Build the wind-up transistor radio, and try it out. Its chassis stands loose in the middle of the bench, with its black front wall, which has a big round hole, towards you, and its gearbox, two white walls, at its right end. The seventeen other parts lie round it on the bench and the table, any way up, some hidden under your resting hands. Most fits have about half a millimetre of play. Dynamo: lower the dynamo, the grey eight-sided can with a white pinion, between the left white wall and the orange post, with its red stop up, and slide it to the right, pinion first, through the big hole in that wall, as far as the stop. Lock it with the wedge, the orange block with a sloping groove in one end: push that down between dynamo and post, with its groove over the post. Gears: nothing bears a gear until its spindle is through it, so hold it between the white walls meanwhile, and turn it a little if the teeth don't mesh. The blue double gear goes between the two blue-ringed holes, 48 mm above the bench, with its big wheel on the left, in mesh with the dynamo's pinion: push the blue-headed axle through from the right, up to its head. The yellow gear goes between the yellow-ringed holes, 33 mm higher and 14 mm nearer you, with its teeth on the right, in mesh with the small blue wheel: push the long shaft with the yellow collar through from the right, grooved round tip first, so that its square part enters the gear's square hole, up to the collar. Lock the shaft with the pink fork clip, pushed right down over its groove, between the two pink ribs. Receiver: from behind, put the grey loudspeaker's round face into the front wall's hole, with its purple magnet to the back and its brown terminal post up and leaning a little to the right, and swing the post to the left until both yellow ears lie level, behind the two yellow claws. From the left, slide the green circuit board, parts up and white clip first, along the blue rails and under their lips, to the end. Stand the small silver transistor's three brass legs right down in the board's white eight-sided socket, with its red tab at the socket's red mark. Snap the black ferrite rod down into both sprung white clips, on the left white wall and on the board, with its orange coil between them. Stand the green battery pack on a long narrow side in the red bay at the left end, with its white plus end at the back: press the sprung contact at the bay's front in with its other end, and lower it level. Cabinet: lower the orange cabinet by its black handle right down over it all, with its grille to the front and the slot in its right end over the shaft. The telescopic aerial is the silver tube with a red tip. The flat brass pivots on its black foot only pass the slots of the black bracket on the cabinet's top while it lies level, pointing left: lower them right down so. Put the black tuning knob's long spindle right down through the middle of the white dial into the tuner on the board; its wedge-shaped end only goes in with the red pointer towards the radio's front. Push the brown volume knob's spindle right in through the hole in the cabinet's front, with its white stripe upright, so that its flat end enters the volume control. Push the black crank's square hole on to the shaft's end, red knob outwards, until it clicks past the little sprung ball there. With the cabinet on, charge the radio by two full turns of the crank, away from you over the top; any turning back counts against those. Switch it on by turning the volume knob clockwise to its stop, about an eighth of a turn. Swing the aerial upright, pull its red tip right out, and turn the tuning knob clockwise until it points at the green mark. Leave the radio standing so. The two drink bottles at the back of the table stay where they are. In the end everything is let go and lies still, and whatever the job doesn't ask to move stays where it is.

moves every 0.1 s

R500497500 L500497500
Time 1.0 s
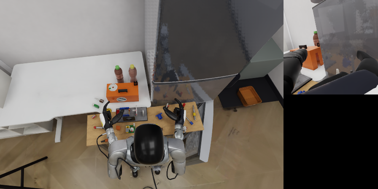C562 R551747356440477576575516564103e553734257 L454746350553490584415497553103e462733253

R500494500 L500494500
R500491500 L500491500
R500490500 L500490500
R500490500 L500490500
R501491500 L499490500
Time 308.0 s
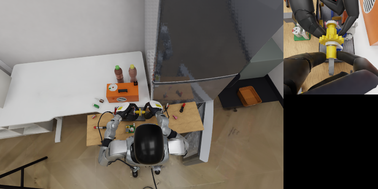C562 R506758347435576499501502600019e560735290 L492759346586550505497494600025e448732269

R500498501500499498490
R500498502500498499490
R499499502500497500490
R499500502500497502490
R499501501500498503490
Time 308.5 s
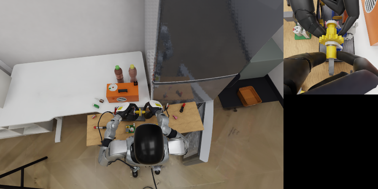C562 R506758347436577497499503600019e561734291 L492759346586550505498495600025e448732269

R499501500501499504490
R498501499500501503490
R498500498500502502490
R498499498500503500490
R499498498500502498490
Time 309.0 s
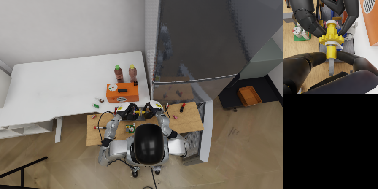C562 R506759347434575499501502600019e560735289 L492759346586550505497494600025e448732269

R499498499500501497490
R499497500500499497490
R499499501500499499490
R499500501500498501490
hold
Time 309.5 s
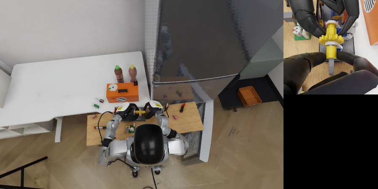C562 R506758347436577498500503600019e560735291 L492759346586550505498494600025e448732269

hold
hold
hold
hold
R500501501500498502490
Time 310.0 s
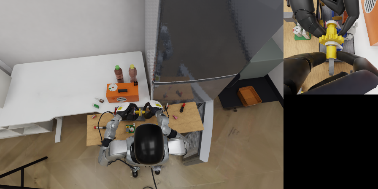C562 R506758347435576498500503600019e561735291 L492759346586550505497495600025e448732269

R501502501500497502490
R501502502500497502490
R501501501
R501501501500499499490
R501500500
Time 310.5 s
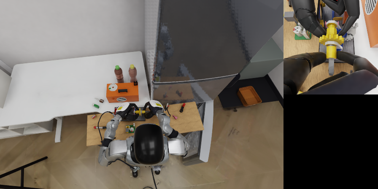C562 R506759347434575496497503600019e561735290 L492759347586550505497494600025e448732269

R500500501
R500500502500498498490
R499501501500498500490
R498502500500498502490
R498503498500501503490
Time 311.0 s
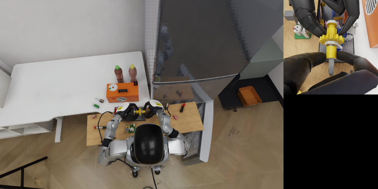C562 R506759348434575495495502600019e562734290 L492759347586550505497494600025e448732269

R498503497499502503490
R498501496499503501490
R499500496499503499490
R499500497499502497490
R499499498499501497490
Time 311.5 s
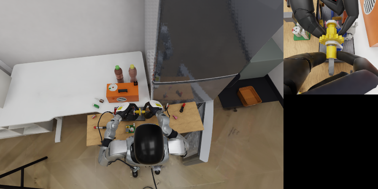C562 R506759347434575498499502600019e561735290 L492759347586550505497494600025e448732269

R500499499499499497490
R500499500499497498490
R500500501500496500490
R500502501499496502490
R500503499499498504490
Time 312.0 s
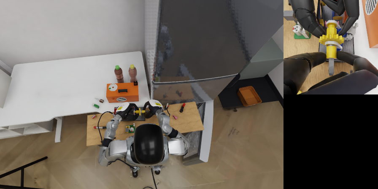C562 R506758348435576496495502600019e561734291 L492759347586550505497494600025e448732269

R499503498499500504490
R499502497500502503490
R499502496499503502490
R499501496499503500490
R499500496499503498490
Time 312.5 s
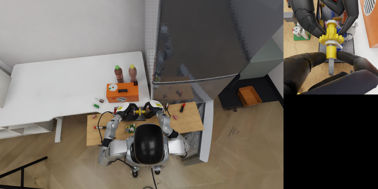C562 R506759348433574498498502600019e561735288 L492759347586550505497494600025e448732269

R499499497499501496490
R500498499499500496490
R500500499499498499490
R500502499499498502490
hold
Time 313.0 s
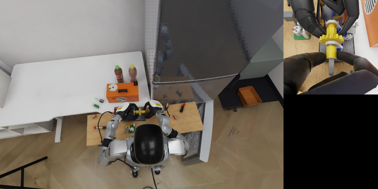C562 R506759347435576497497502600019e561735290 L492759347586550505497494600025e448732269

hold
hold
hold
hold
R501499500500500497490
R502497501500500494490
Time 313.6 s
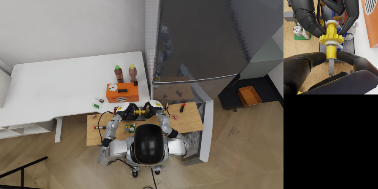C562 R506759348435576496497503600019e561734291 L492759347586550505497494600025e448732269

R501498500500500495490
hold
R500499500
R500499500500501498490
R500499501500499498490
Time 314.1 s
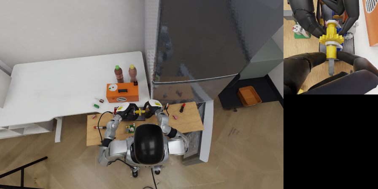C562 R506758348438579496497503600019e561734293 L492759347586550505497494600025e448732269

R500499501500498499490
R499500501500497501490
R498502500500498504490
R498502499500501504490
R497501497500503503490
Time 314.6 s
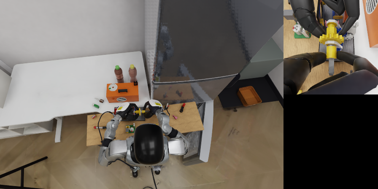C562 R506759348436577495496502600019e561734292 L492759347586550505497494600025e448732269

R498500497500504500490
R498498496500504498490
R498498497500502497490
R499497499500501496490
R499497501500498497490
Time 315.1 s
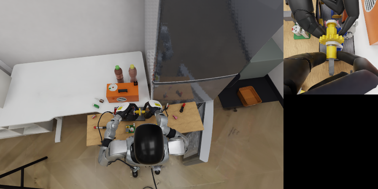C562 R506758347439579498500502600019e560734294 L492759347586551505497494600025e448732269

R499498502500496498490
R499499503501495500490
R499500503500496502490
R499501501500498504490
R498501500500500505490
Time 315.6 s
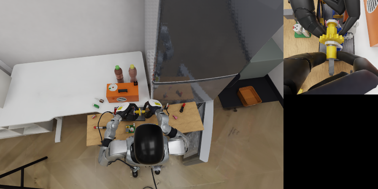C562 R506758348438578495495503600019e561733293 L492759347586550505497494600025e448732269

R498500498500502504490
R498500497500503502490
R498498497500503500490
R498497498501503498490
R498496499500501496490
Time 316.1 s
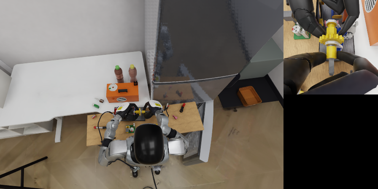C562 R506758347438578497499503600019e560734292 L492759347586551505497494600025e448732269

R499496500500500496490
R499498500500498499490
R499500501501498502490
R499499501501498502490
hold
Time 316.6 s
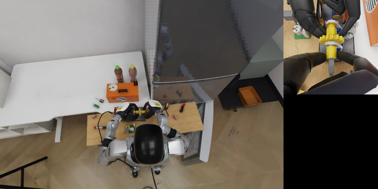C562 R506758347438578496498503600019e560734293 L492759347586550505497494600025e448732269

hold
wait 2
R500500500
R500501499500501501490
hold
hold
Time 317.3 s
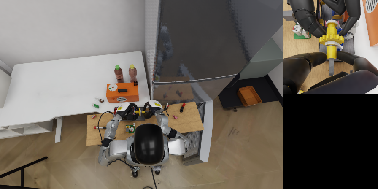C562 R506758347438578497498502600019e560734293 L492759347586550505497494600026e448732269

R500500500
R500499500500501499490
R500499501500499499490
R500500502500497499490
R499501501500497501490
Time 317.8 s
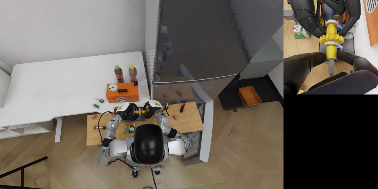C562 R506758347438578496497503600019e561734293 L492759347586550505497494600026e448732269

R498502501500498504490
R497502499500501504490
R497502497500503503490
R497501497500504501490
R497499496500504498490
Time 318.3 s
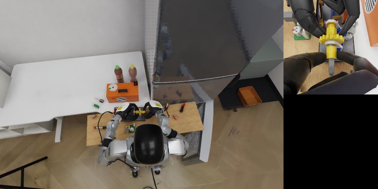C562 R506759347436576498500503600019e560735291 L492759347586551505497494600026e448732269

R498498498500502496490
R498497499500501495490
R498497501500498497490
R499498502500496498490
R498500503501495500490
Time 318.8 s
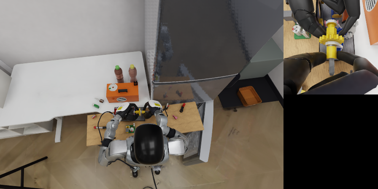C562 R506758347439580497499503600019e560734294 L492759347586551505497494600026e448732269

R498501503500495502490
R498502501500497504490
R498503499500499505490
R497502498501502504490
R497501496500504503490
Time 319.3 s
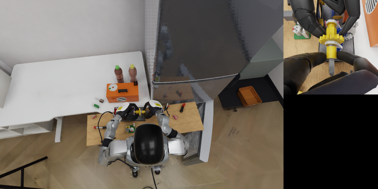C562 R506759347436576497498502600019e561734291 L492759347586550505497494600026e448732269

R497500496500504499490
R498498497500503497490
R498498498500501496490
R498497500500499496490
R498499500500498499490
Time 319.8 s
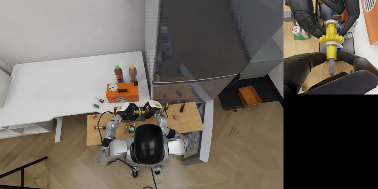C562 R506758347439579499501502600019e559734293 L492759347586551505497495600026e448732269

R498501500500497502490
R498501501500497502490
hold
Re498502498
Re497502497
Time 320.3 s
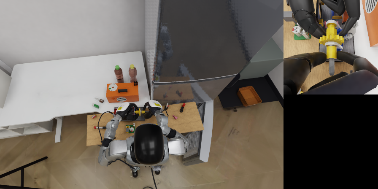C562 R506758347437578497498503600019e560734292 L492759347586550505497495600026e448732269

hold
hold
hold
L500500500500500500522
L500500500500500500522
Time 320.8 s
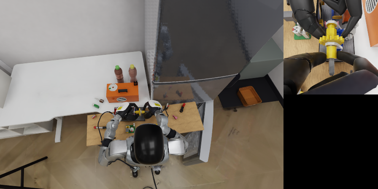C562 R506758347438578497498502600019e559735292 L492759347586550506496494600037e448732269

L500501499500501500513
L501501498500501500505
L496498499500501500505
L490495499499500500505
L486492500499500499505
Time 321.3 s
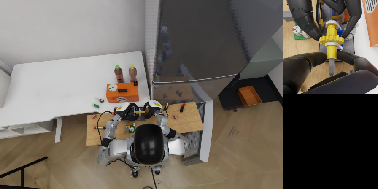C562 R505758347438578497498502600019e559735292 L491758346586550504499494600042e447731269

L482491503
L481491503
L481493503
L471492500501494503500
L462490498502492506500
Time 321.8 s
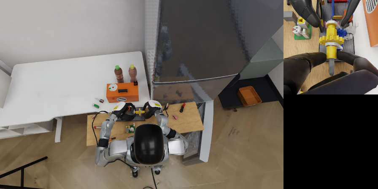C562 R505758347438578497498502600019e559735292 L484755345586551505498494600042e444729267

L456489494504490509500
L454488493506490511500
L463491495506491509500
L466491496507493509500
L467494496506494509500
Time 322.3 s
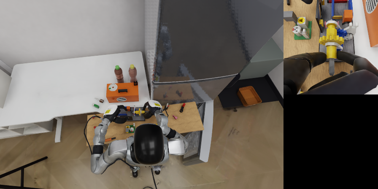C562 R505758347438578497498502600019e559735292 L471752340578560515489489599042e442724258

L467496494505495509500
L474496498504495507500
L478501499504496507500
L480506499503496507500
L482508499503496507500
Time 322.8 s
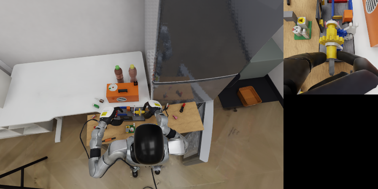C562 R505758347438578497498502600019e559735292 L465752337572566520489483598042e441721254

L482508499502496506500
L482508499502496505500
L484506499501496504500
L489503501501497503500
L494500503501498502500
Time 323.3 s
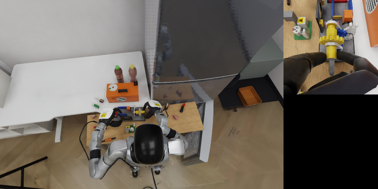C562 R505758347438578497498502600019e559735292 L463755336569569522489480597042e442721253

L495499503
L495499502
L493499502
L492500502
L492500502
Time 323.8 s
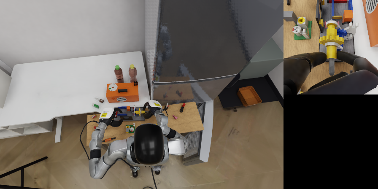C562 R505758347438578497498502600019e559735292 L463754337569569522490480597042e442721253

L492500502
L493500501
L495500501
L497500501
hold
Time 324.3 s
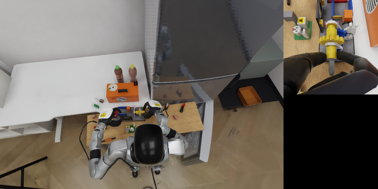C562 R505758347438578497498502600019e559735292 L462754337568569523488479597042e442721252

hold
hold
hold
L502505500501500500475
L503510501501500500475
L504512500500501499488
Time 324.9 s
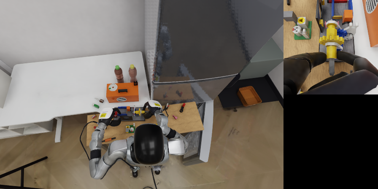C562 R505759347438578497498502600019e559735292 L462755338568569525487478597022e442722253

L505512499
L505511499
L506510500
L505508499
L504508499
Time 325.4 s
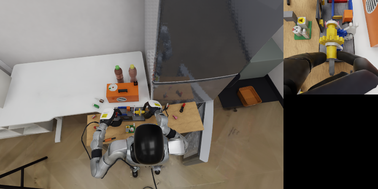C562 R505759347438578497498502600019e559735292 L463759338568569524488479597022e443723254

L503509499
L504509499
L504506499
L503503499
L503502499
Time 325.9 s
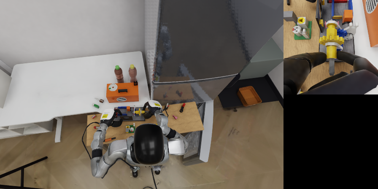C562 R505759347438578497498502600019e559735292 L463761338568569524488479597022e443724254

L503501499
L503501499
L502501500
hold
hold
hold
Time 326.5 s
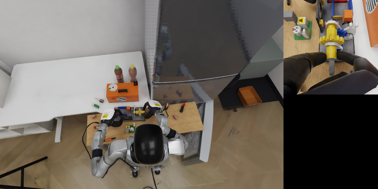C562 R505759347438578497498502600019e559735292 L464761338568569523488479597022e444724254

L501500500500499500480
L501500500500499500480
hold
hold
hold
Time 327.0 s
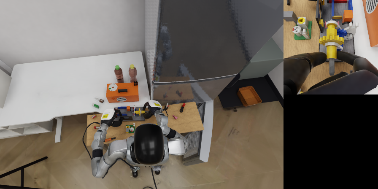C562 R505758347438578497498502600019e559735292 L464761338568569524487479597004e444724254

hold
R500500499
R499500499
R498500499
R498500499
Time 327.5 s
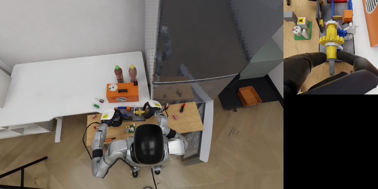C562 R505759347438578497498502600019e559735292 L464761338568569524487479597004e444724254

R498500499
R497500499
R497500499
R497500499
R497500499
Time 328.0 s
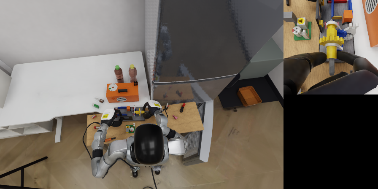C562 R505758347438578497499502600019e559735292 L464761338568569524487479597004e444724254

R497500499
R497500499
R497500500
R497500500
R498500499
R500500500
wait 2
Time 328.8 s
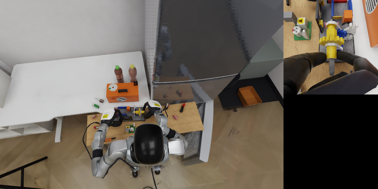C562 R505759347438578497498502600019e559735292 L464761338568569524487479597004e444724254

hold
hold
hold
hold
hold
R500500500500501500534 L499500499500500500532
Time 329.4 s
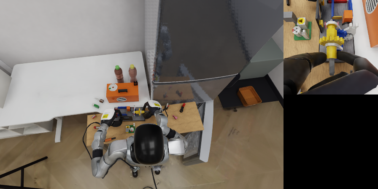C562 R505759347438578497498502600020e559735292 L464761338568569524487479597006e444724254

R501500500500501500534 L499499499500500500532
R501501500500501500522 L499499499500500500521
R505500504501502499507 L499499500500500500506
R511498505501503499505 L496491500
R515496504 L493483499
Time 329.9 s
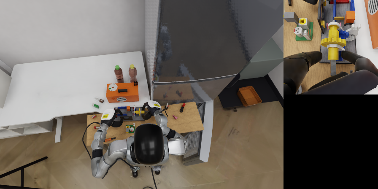C562 R505759346438578496497503600040e559735292 L464760337568569523488479597025e444723253

R517495503 L487470498502497500500
R515496501 L483463498503495500500
R510497500 L486471500503495500500
R509497501 L480473502506492500500
R510497501 L472475503509488500500
